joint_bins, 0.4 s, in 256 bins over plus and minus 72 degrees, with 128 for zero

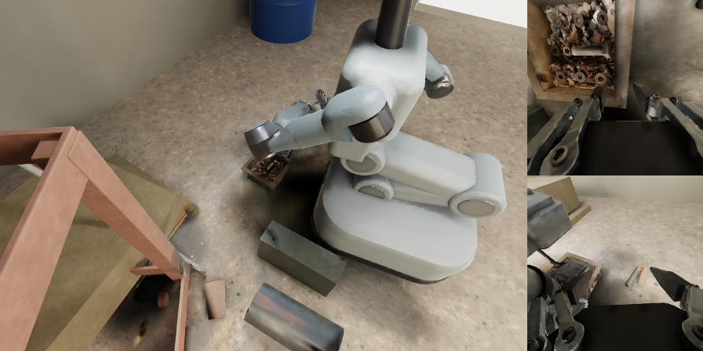R joints -114 72 28 122 12 -14 3, 303 -218 231, 80 11 -58, 15 -99 2, 101. L joints 11 -91 81 -81 -136 6 -78, 254 -89 92, 8 15 -99, -23 -96 -16, 45. Camera 59 737 1158, 21 -53 -82, -93 -36 0

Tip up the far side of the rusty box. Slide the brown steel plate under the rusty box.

128 128 128 128 128 128 128 255 125 131 126 121 126 127 124 115
